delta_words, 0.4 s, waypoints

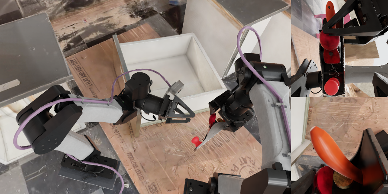R 234 633 297, -17 99 2, 57 11 -81, 56. L 134 624 303, 93 6 -36, -4 -97 -26, 78. Camera 991, 0 86 52, 100 0 0

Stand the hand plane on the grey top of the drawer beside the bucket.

R left 8 up 15 away 6 tipaway 4 ccw 1 tipleft 2 close 40 L right 30 down 5 near 15 tipleft 1 open 1
